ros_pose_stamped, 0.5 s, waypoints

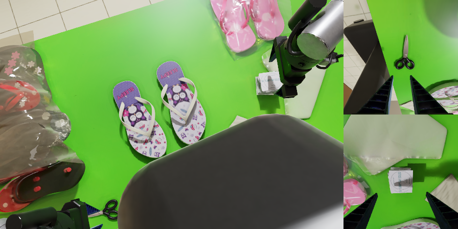R 281 -376 94, 0 0 -100, -95 32 0, 96. L 127 222 69, -4 -26 -96, 99 -16 0, 35. Camera 135 5 939, 19 -8 -98, -41 -91 0
right_pose: {position: {x: 0.2811, y: -0.3762, z: 0.0945}, orientation: {x: 0.585, y: -0.811, z: 0.000, w: 0.002}}
right_gripper: {position: 0.0956}
left_pose: {position: {x: 0.1272, y: 0.2219, z: 0.0693}, orientation: {x: 0.754, y: 0.643, z: -0.102, w: 0.088}}
left_gripper: {position: 0.0349}

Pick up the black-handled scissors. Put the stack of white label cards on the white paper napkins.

right_pose: {position: {x: 0.2800, y: -0.3771, z: 0.0544}, orientation: {x: 0.576, y: -0.817, z: 0.001, w: 0.000}}
right_gripper: {position: 0.0945}
left_pose: {position: {x: 0.1379, y: 0.2323, z: 0.0493}, orientation: {x: 0.758, y: 0.639, z: -0.100, w: 0.083}}
left_gripper: {position: 0.0358}
